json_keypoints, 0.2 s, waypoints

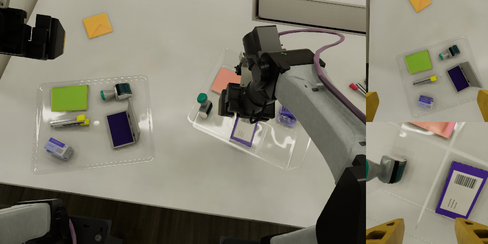R 308 -126 106, 16 13 -98, 8 -99 -12, 47. L 276 272 317, 49 -1 -87, -1 -100 1, 94. Camera -10 -9 707, 41 1 -91, 13 -99 5
{"right": {"points": [288.5, -141.7, 223.1, 305.2, -92.9, 109.7, 310.3, -159.1, 101.7]}, "left": {"points": [216.5, 272.4, 421.4, 275.2, 214.3, 317.2, 276.0, 328.7, 316.7]}}

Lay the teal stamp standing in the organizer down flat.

{"right": {"points": [287.6, -137.3, 220.3, 306.5, -77.5, 112.9, 327.9, -138.6, 102.7]}, "left": {"points": [216.4, 272.4, 421.4, 275.2, 214.3, 317.3, 275.9, 328.7, 316.7]}}
